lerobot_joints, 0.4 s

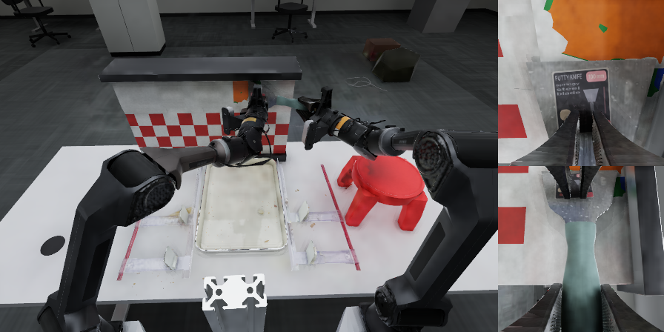R joints -3 105 -59 -52 -53 -54, 484 -186 279, 86 51 0, 0 0 100, 27. L joints -45 124 -97 -53 -37 -48, 524 -73 273, 96 -26 -1, 1 0 100, 9. Camera -121 -4 637, 72 -4 -70, -5 -100 -1
{"right_j1.pos": -3.3, "right_j2.pos": 104.6, "right_j3.pos": -58.5, "right_j4.pos": -51.9, "right_j5.pos": -52.6, "right_j6.pos": -53.6, "right_grip.pos": 27, "left_j1.pos": -44.5, "left_j2.pos": 124.1, "left_j3.pos": -96.8, "left_j4.pos": -53.2, "left_j5.pos": -37.5, "left_j6.pos": -48.0, "left_grip.pos": 9}

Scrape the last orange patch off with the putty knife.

{"right_j1.pos": 4.3, "right_j2.pos": 104.0, "right_j3.pos": -58.1, "right_j4.pos": -47.7, "right_j5.pos": -51.1, "right_j6.pos": -56.7, "right_grip.pos": 0, "left_j1.pos": -39.8, "left_j2.pos": 120.6, "left_j3.pos": -90.3, "left_j4.pos": -45.5, "left_j5.pos": -37.6, "left_j6.pos": -55.5, "left_grip.pos": 9}
